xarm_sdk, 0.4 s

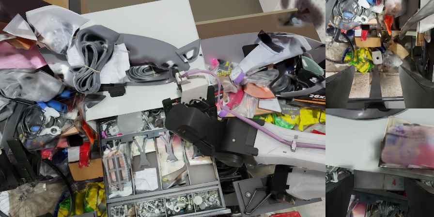R 240 -90 1279, 82 12 -56, 12 -99 -4, 75. L 174 310 1345, 74 -5 -67, -2 -100 5, 68. Camera 1 -9 1916, 37 -4 -93, -19 -98 -4
right.set_servo_cartesian([240.5, -90.3, 1278.9, -176.4, -55.8, 3.9])
right.set_gripper_position(735)
left.set_servo_cartesian([173.5, 310.1, 1345.1, 176.1, -47.5, 1.6])
left.set_gripper_position(667)

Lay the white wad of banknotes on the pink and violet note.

right.set_servo_cartesian([185.2, -95.3, 1276.1, -179.2, -55.3, 7.1])
right.set_gripper_position(586)
left.set_servo_cartesian([173.6, 309.9, 1344.9, 176.1, -47.5, 1.5])
left.set_gripper_position(670)
